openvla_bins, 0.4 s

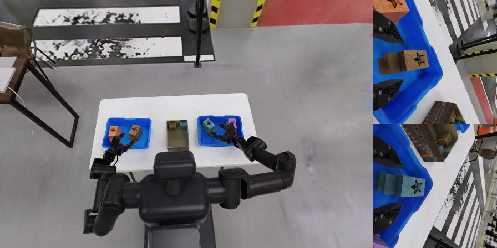R 201 33 1427, -54 -35 76, 73 -65 21, 69. L -387 91 1392, 29 -45 84, 88 46 -5, 69. Camera 1397, 1 -47 -89

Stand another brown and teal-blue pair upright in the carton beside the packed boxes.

128 130 132 116 115 147 170 126 131 134 123 150 100 171
